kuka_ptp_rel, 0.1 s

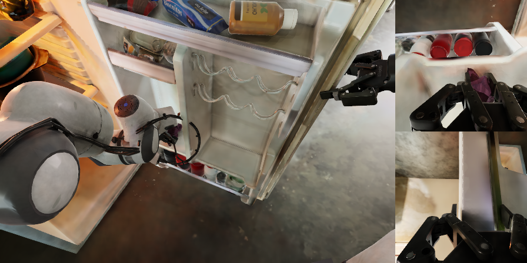R joints 30 -65 -56 -151 -1 128 -68, 403 -376 792, 49 63 -61, -79 62 0, 69. L joints -16 39 -11 -119 -11 175 27, 574 3 388, 21 -25 -95, 66 75 -5, 31. Camera 74 -9 1218, 52 -11 -84, -21 -98 0

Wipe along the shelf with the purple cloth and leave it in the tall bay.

R: GRIP(29.4)
L: GRIP(0.5)
